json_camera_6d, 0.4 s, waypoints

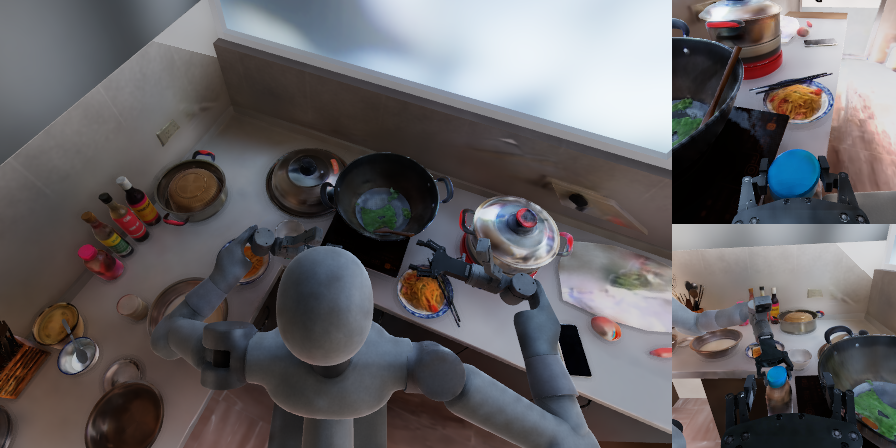R 221 84 942, -93 -32 18, 37 -80 48, 70. L 23 116 1092, 93 24 27, -7 86 -51, 52. Camera 1145, 1 -51 -86
{"right": {"position": [0.221, 0.084, 0.942], "rotation": [0.006, -0.511, -0.860, 0.372, -0.797, 0.476], "gripper": 0.070}, "left": {"position": [0.023, 0.116, 1.092], "rotation": [0.348, -0.456, -0.819, -0.071, 0.859, -0.508], "gripper": 0.052}}

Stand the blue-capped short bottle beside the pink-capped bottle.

{"right": {"position": [0.221, 0.085, 0.943], "rotation": [0.006, -0.512, -0.859, 0.371, -0.796, 0.478], "gripper": 0.070}, "left": {"position": [0.023, 0.101, 1.067], "rotation": [0.348, -0.456, -0.819, -0.071, 0.859, -0.508], "gripper": 0.012}}
